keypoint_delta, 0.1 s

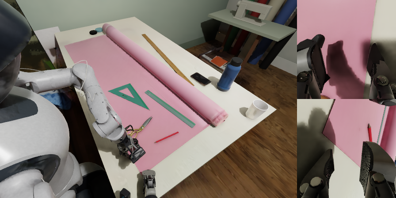R -2 721 187, -10 39 91, 5 -91 40, 30. L -70 730 281, 42 89 -18, -75 23 -62, 46. Camera 748, 0 74 67, 100 0 0

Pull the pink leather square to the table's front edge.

R500500500500496502500504498 L505496505509499504500499500
